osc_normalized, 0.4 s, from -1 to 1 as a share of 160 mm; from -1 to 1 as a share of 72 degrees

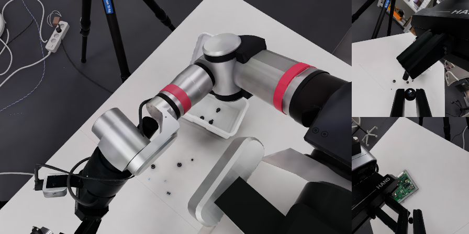R 311 164 303, 12 70 -70, 71 -56 -43, 6. L 276 183 273, 26 -92 -30, -69 -40 61, 14. Camera 151 19 940, 19 -24 -95, -78 -62 0

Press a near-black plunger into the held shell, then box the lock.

[-0.049, 0.017, -0.035, 0.017, -0.054, -0.021, 1.00, 0.000, 0.000, 0.000, 0.000, 0.000, 0.000, 1.00]
